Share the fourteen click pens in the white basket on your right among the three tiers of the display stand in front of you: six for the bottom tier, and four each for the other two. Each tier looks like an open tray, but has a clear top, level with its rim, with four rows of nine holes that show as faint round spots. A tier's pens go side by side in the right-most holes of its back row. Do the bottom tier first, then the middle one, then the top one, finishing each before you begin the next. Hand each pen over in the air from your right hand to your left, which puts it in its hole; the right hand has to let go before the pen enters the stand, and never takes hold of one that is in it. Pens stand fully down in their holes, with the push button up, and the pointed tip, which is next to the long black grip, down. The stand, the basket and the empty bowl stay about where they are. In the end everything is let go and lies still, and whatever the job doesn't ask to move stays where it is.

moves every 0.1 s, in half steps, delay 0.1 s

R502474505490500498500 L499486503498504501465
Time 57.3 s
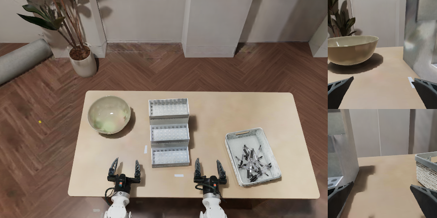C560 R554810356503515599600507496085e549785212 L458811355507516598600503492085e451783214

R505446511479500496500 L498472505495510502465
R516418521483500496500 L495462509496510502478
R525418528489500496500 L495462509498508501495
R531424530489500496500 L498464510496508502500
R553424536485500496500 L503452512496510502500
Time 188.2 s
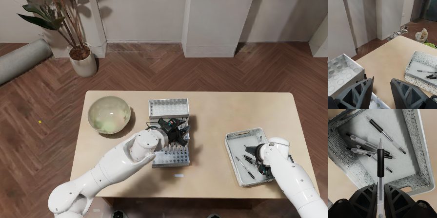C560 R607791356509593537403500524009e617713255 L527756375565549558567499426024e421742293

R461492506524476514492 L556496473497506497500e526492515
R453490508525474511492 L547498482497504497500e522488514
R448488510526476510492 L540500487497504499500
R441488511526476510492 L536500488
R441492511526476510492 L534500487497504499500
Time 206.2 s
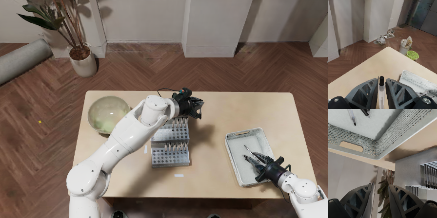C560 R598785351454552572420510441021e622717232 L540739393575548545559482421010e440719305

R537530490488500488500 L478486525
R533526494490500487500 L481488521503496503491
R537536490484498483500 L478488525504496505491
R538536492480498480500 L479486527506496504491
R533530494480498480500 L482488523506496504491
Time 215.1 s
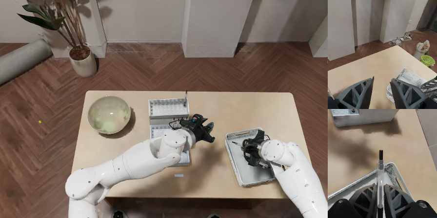C560 R586779361473584547534462586008e618713252 L547743371561549562576485437024e437730303

R452466521507508536493e500520500 L513502490498496495500
R453474518504508538493 L513504490498498495500
R451474517501506537493 L513504490496498495500
R450468520503504536493 L513504490
R452468519502502534493 L514502492498498496500
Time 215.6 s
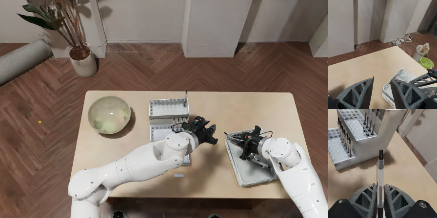C560 R572769366449568553550473582008e618716253 L550744369561549563578480440024e439732303

R462474517500502530492 L512502493498496496500
R471482513502502523492 L509502492
R478484510501502522492 L509500492498500496500
R482484508499500522492 L508500494
R486486508499500518493 L509502496497498497500
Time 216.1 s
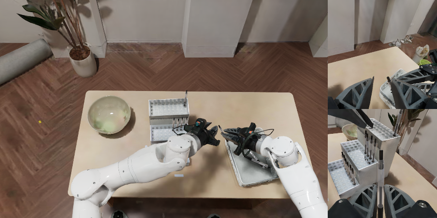C560 R563762369435552555557486581008e617718255 L551745368560548563579477442024e440733302

R489492505499500513492 L507500497
R493494503500500509493 L505500498
R497494503499500512492 L504500498
R495488502498500516493 L505500498499498498500
R495490502499500518492 L507502497
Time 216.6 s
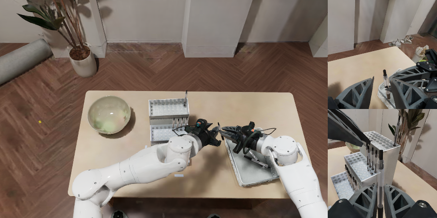C560 R560759370428544554558494582008e616720256 L552745367560549563579476444024e441734302

R495488502499500518492 L508502494498500496500
R499496503499500512492 L507500495
L505500496
L504498498
hold
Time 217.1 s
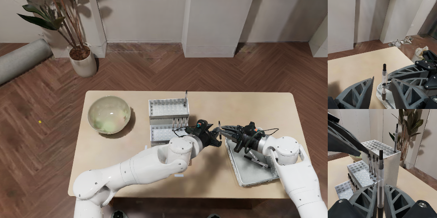C560 R559757371424537554558500582008e616721257 L553746367560548563579474444024e442734302

hold
hold
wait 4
L515510513
L528518525
L530524528
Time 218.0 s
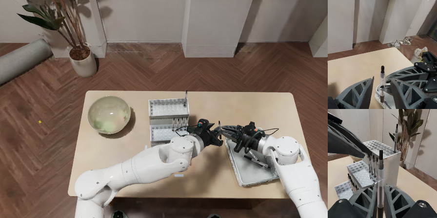C560 R560757371424537554558500582008e616721257 L555746368561548563579474444024e443734303

L527522527
L519518522
L514514516
L506506508501498502476
L500502500501500502476
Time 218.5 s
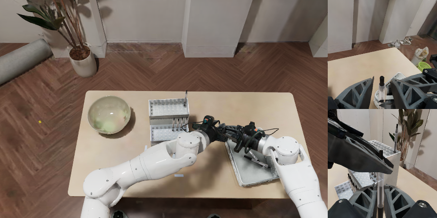C560 R560757371424537554558500582008e616721257 L560751374561548563579474444018e450734303

L499500498501500502489
L499500498501500502491
R502500499500500500514 L499500498501500502491
R502500499500500500513 L499502498501500502491
R514494492500500500511
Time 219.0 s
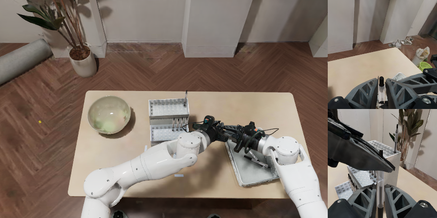C560 R559757371424536554558500582015e616721257 L560751374560548564579474445010e450734303

R525488482
R547500477496502491500 L484492514501502502491
R561514475492502482500 L471486528503504503491
R553514481493502484500 L466486532
R549524487494502487500 L463482534503500501491
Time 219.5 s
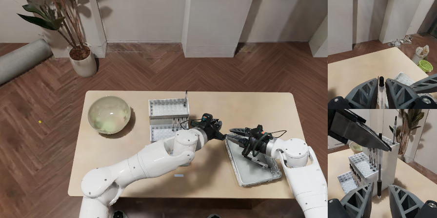C560 R568759366427544552558499582021e617719253 L558749376561548563578476442009e448732303

R551540486494502485500 L460478537503502503491
R558550488493502484500 L448472547
R538530492495502489500 L467482530e488498499
R535532495495502489500 L467482530503500501491e488498499
R542546492494500485500 L464484531
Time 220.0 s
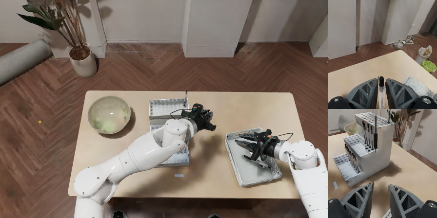C560 R580767363433555551558496581021e618719252 L549745383561548563578479440009e443729304

R551556491491502484500 L449478544503500503491
R530536493493502490500 L465482531
R528538494493500488500 L468482527
R539550494491500484500 L465484529502502504491
R539550494491500484500 L461482535
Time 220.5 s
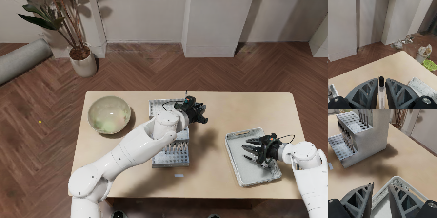C560 R590778362441566547558494581021e617719254 L541741390562548562577481438009e440726304

R537550495490500482500 L463482534503502503491
R539556494488500477500e492514517 L461482535504504505491
R535552495487500475500e492512517 L457482536504502505491
R527548497488500477500 L463484534504502505491
R524542496487500475500 L467488530504502505491
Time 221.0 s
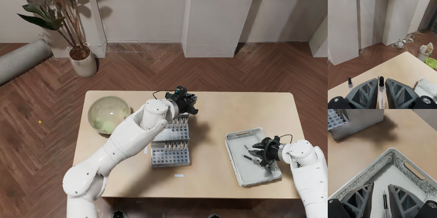C560 R600791360456580540557491582021e615721258 L533736398562548561575486435009e437721304

R522534499487500475500 L471490528504502505491
R516526502488500477500 L476492524504502505491
R513524501488500477500 L479494522504502505491
R511520500487498475500 L482494519506502504491
R509518500487498475500 L484496518506502504491
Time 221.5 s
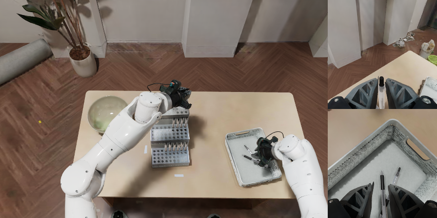C560 R606800359475592530555488582021e612721263 L527734403562548561573491432009e437717304

R505514502487498475540 L485498515504504505491
R507512501485500476540 L485498515504502505491
R503510503486500478535 L489496516504502505491
R504510505488498477516 L495498513503504503491
R501506502492498486506 L496498511
